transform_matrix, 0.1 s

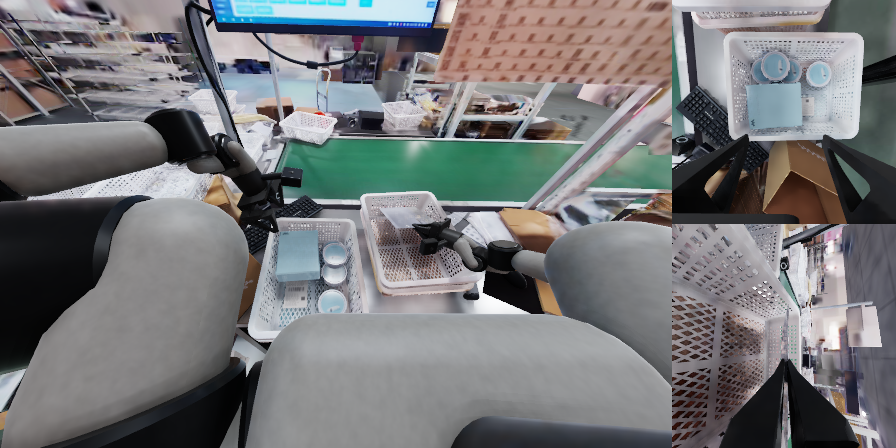R 494 -216 210, 73 62 -30, 35 4 94, 3. L 407 205 337, 2 -31 -95, -100 -4 -1, 89. Base. Camera 64 62 672, 69 -1 -73, 0 -100 2
right matrix: -0.595 0.345 0.726 0.494 0.783 0.043 0.621 -0.216 0.183 0.938 -0.296 0.210; gripper: 0.003
left matrix: 0.035 -0.999 0.019 0.407 -0.949 -0.039 -0.312 0.205 0.313 -0.008 -0.950 0.337; gripper: 0.089
base: 0.000 0.000 0.000

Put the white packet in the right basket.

right matrix: -0.585 0.387 0.713 0.504 0.782 0.037 0.622 -0.218 0.214 0.921 -0.324 0.191; gripper: 0.000
left matrix: 0.086 -0.996 -0.034 0.368 -0.954 -0.072 -0.290 0.184 0.287 0.057 -0.956 0.301
